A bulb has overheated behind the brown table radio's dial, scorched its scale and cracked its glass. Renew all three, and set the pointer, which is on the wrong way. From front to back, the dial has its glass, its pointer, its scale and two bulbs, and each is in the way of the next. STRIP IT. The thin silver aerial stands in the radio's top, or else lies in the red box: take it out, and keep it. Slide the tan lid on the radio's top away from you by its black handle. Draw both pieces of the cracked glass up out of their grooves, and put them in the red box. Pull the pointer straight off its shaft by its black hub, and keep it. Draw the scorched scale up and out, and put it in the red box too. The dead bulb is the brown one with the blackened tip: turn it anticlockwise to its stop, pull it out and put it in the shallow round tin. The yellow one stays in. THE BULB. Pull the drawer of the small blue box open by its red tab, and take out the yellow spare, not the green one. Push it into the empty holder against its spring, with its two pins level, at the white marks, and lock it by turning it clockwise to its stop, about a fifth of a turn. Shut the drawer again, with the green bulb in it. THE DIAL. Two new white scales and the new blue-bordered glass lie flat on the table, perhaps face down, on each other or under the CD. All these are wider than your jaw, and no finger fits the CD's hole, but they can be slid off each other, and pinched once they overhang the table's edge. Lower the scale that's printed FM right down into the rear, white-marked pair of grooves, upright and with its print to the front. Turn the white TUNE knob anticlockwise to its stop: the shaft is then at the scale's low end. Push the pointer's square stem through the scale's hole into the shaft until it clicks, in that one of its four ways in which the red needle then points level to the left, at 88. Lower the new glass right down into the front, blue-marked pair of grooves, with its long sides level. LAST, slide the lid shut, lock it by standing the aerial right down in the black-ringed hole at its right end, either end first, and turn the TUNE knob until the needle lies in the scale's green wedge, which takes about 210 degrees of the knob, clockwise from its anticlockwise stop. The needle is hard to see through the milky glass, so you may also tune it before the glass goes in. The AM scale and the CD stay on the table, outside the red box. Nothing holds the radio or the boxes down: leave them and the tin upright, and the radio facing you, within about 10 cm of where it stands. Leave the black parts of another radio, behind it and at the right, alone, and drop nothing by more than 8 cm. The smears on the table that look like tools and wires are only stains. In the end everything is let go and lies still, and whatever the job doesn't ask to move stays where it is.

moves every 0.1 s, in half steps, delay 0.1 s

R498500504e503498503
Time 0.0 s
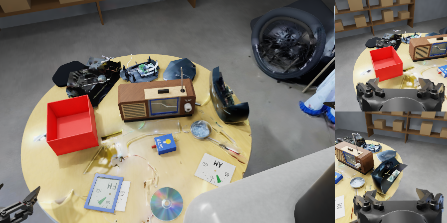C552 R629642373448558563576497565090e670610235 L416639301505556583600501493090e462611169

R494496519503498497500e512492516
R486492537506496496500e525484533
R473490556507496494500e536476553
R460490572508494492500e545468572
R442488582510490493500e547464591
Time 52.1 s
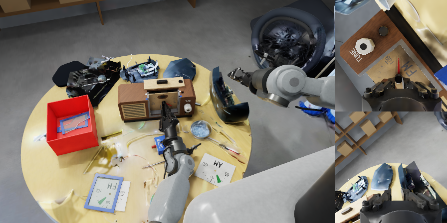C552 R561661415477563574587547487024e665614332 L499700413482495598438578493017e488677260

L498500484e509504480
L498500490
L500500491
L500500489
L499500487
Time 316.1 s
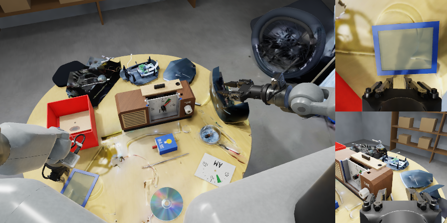C552 R554675414431545556559491580046e675603320 L406722338481598507465500406025e421574286

L500500500500500500500
L503508499
L501508498
L495502502
hold
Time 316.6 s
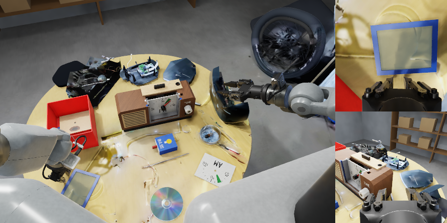C552 R554675414431545556559491580046e675603320 L405722338481598507465500406025e421573285

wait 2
L503488499e500490496
L504462500e498472484
L504454500e498468479
L503472503e499480487
L503492499
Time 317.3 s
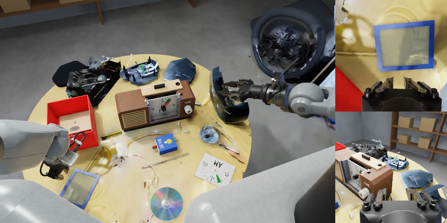C552 R554675414431545556559491580046e675603320 L405716338481598508464500407025e421570283

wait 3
L499498502e500500500
L494498508503506503500e500500500
L488498517506516507500e500498500
L485496524508522508500e500498500
L484494530509528508500e500498500
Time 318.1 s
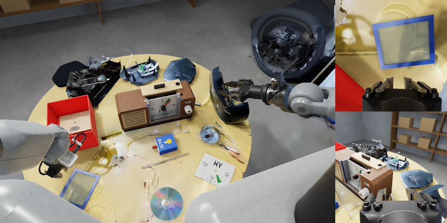C552 R554675414431545556559491580046e675603320 L403716341478597513455501411025e421569283

L488492538509534510500e502496501
L494492539509540510500e502498501
L503492543511544509500e502496501
L511492540509548508500e502496501
L521492537507552510500e502496501
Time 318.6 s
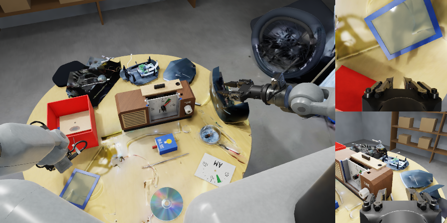C552 R554675414431545556559491580046e675603320 L402714352478593530424503435025e421568283

L530494531506554507500e504496502
L540498522505554504500e503494503
L545502511502554505500e504496502
L551504503498554504500e502496501
L552506490497552501500e502496501
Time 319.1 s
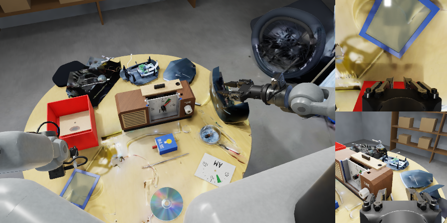C552 R554675414431545556559491580046e675603320 L413713357492591541402500480025e422567283

L549508482496548500500e502496501
L546510474493544501500e501496503
L543510473493540501500e503496503
L536510472494534499500e501496503
L527508473494528499500e502498501
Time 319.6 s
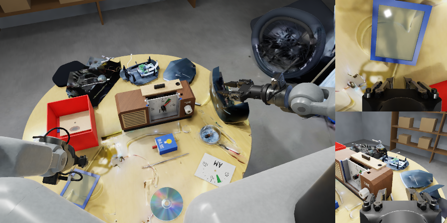C552 R554675414431545556559491580046e675603320 L424716350507593536402499519025e422567283

L520504480496520500500e502498501
L511502490497512501500e502498501
L506500496e502498501
hold
hold
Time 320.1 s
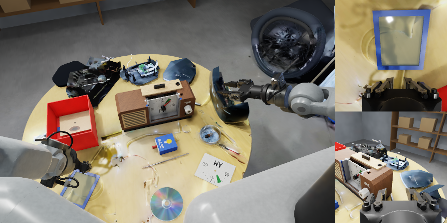C552 R554675414431545556559491580046e675603320 L426717347509594533404500528025e422566283

hold
hold
L502502501500500500516
L502504501500500500516
L502506501500500500527
L502508501501500498518
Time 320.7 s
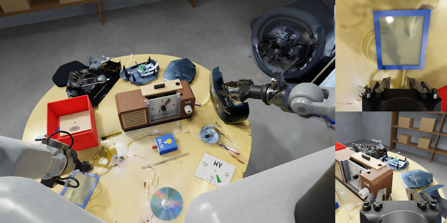C552 R554675414431545556559491580046e675603320 L427717347509594533404500529044e422567284

L501508503501500498527
L499508502500500500519
L499512502500500500520
L501516503500500500511
L501520503500500500506
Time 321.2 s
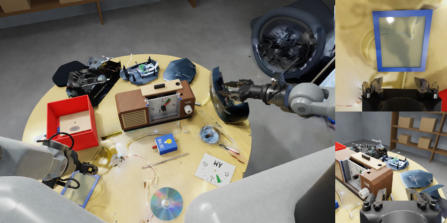C552 R554675414431545556559491580046e675603320 L427720347510594533404500529078e422568285

L499522502
L499516502
L499510502
L500506504
L498508504
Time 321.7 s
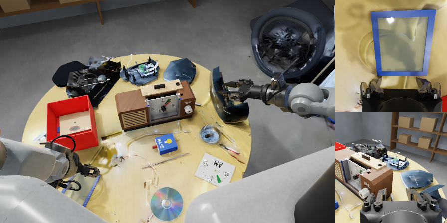C552 R554675414431545556559491580046e675603320 L427723347510594533404500529079e422571286

L498506490500504500500
L500506476500508500500
L498504464498510499500
L497504462498510499500
L496504463498510499500
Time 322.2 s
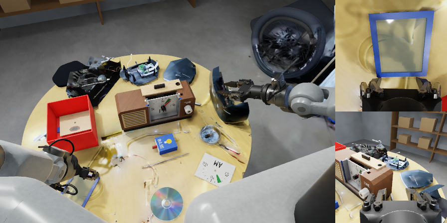C552 R554675414431545556559491580046e675603320 L426723343512594533407499536080e422571285

L496504463498512499500
L496504463498514499500
L496504465498514499500
L494504464498512499500
L492506464497512501500
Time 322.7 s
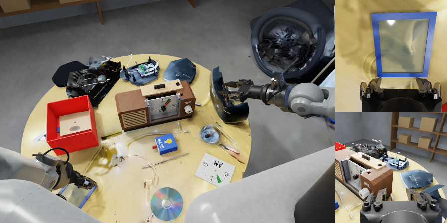C552 R554675414431545556559491580046e675603320 L426723336517594531412500548080e421570283

L492506464497514501500
L492504464498514499500
L490504463498512499500
L487504464497512501500
L487504464497514501500
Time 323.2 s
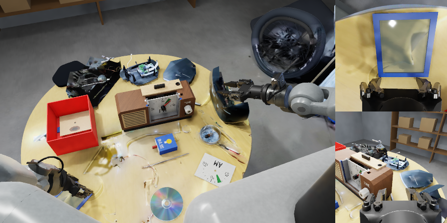C552 R554675414431545556559491580046e675603320 L425723330521594528419500559080e420569281

L487504464500514500500
L482504466500508500500
L479504469497504501500
L478504471
L478504471
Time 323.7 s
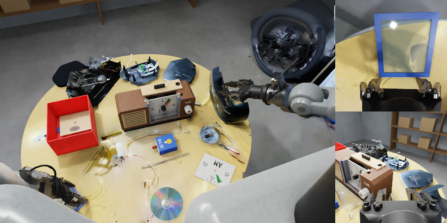C552 R554675414431545556559491580046e675603320 L422723323523594527425500566080e420569279

L479504473
L482504477
L489492484500500500472
L495482491498500499472
L503474499500498500460
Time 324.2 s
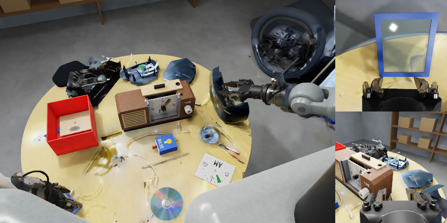C552 R554675414431545556559491580046e675603320 L419721319523594526425500566057e419567277

L504470506500498500467
L503482503500500500478
L501494503500500500492
L501500498
hold
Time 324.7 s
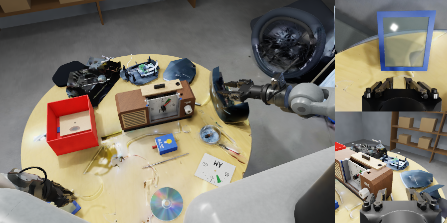C552 R554675414431545556559491580046e675603320 L419718320523594526424500565025e419564275

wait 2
L499500497501496498500e497502492
L499502487502486490500e488508473
L501502472503472479500e476520446
L502502461502460470500e468530418
L507498464506452461500e466540398
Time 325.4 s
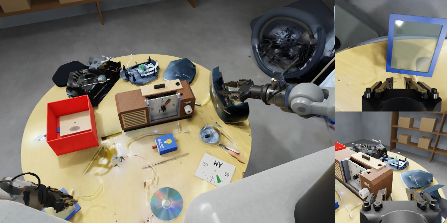C552 R554675414431545556559491580046e675603320 L420718315530590531415511551025e416568265

L511494465511446455500e469552382
L511488470516442448500e477562370
L512480477522440444500e488572364
L505474483529440445500e501578363
L498468484532442446500e515582367
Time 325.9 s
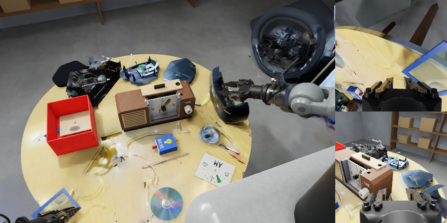C552 R554675414431545556559491580046e675603320 L425713308544562564414551510025e412583234

L489466484534444452500e528582377
L480466485536448459500e538580390
L483470484533454464500e540576408
L475474478527462473500e539560427
L480482480521472481500e533546449
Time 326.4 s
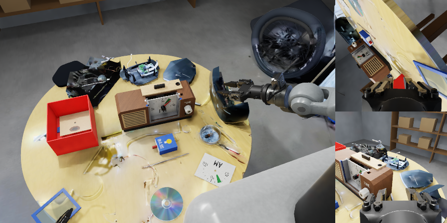C552 R554675414431545556559491580046e675603320 L422704304526524593438578497025e419601209

L486492487514482489500e521530472
L493498495506492496500e509512489
L496500498
L496500498
hold
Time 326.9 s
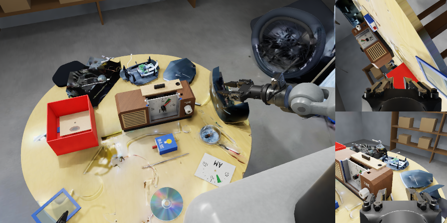C552 R554675414431545556559491580046e675603320 L420703302520517597442581497025e424608202

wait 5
L495502498502494496500e506508492
L480508491506476485500e525532472
L465518480515454472500e551564448
L461532465522438460500e578592436
L468550453525430452500e600608437
L481564448527430449500e609610450
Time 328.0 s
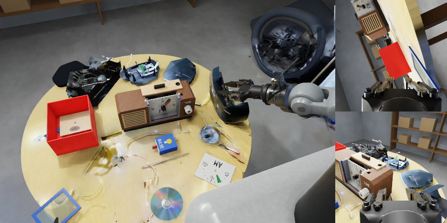C552 R554675414431545556559491580046e675603320 L411709295478503598470595490025e437622192

L499566454527436453500e608600469
L511560465521450461500e590580485
L514540482513470475500e557548494
L506514496506490492500e522520499
hold
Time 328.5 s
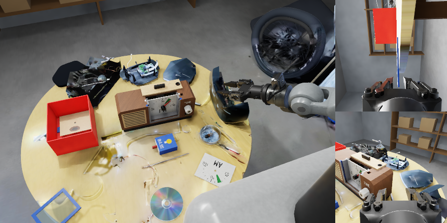C552 R554675414431545556559491580046e675603320 L412722287444501583500600499025e456640186

hold
L500498504
L500498504
hold
hold
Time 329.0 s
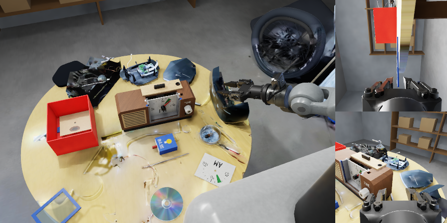C552 R554675414431545556559491580046e675603320 L412721287444500583500600500025e456640186

hold
L494500508
L488500517
L486500522
L483500523
L483500523
L484500521
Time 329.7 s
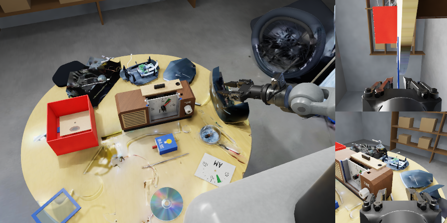C552 R554675414431545556559491580046e675603320 L408721292445500583500600500025e455642188

L485500520
L486500518
L489500515
L491502511
L493502506498500499475
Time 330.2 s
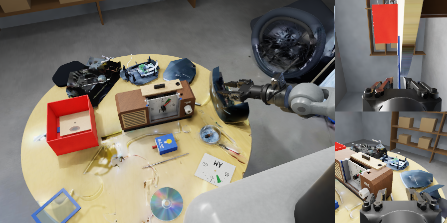C552 R554675414431545556559491580046e675603320 L406721296445500583500600500025e454643190

L497502501498500499475
L500502500500500500486
hold
hold
hold
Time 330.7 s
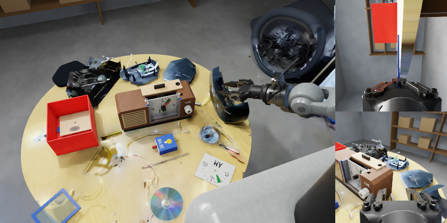C552 R554675414431545556559491580046e675603320 L405721297445500583500600500004e454643190

L501498498
L501494498
L501486498
L498480499
L497472501
L498466499
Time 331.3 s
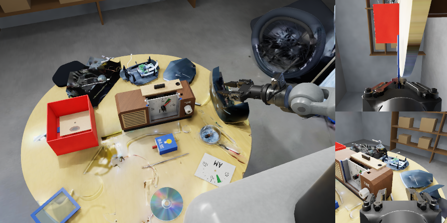C552 R554675414431545556559491580046e675603320 L405718296445500583500600500004e453641189

L500476500
L500492500
hold
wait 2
L489458561512502499497e494512515
L470354688540512498497e481542553
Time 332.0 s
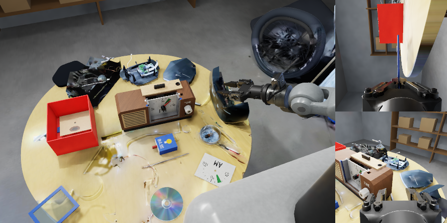C552 R554675414431545556559491580046e675603320 L405715299445500583501600501004e451640191

L471362664539512502497e484536547
L473302680547516508497e477540562
L490328653538518504497e481534559
L488356602530510507497e484520541
L497464523506502501497
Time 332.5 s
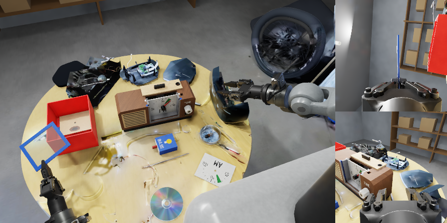C552 R554675414431545556559491580046e675603320 L399673340456469584500594535004e447647201

L504508500
hold
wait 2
L500502504e501502503
L498504519499500497497e499508513
L498510539497500492497e496514524
